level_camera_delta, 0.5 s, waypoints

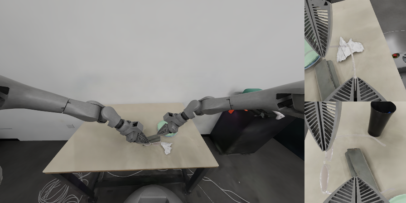R 56 562 430, -62 78 5, -1 -7 100, 0. L -29 562 364, 61 79 7, -10 16 -98, 1. Base. Camera 676, 1 53 85, 100 -1 0

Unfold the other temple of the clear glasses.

R501475499500500500500 L500500500500500500499 B500500500
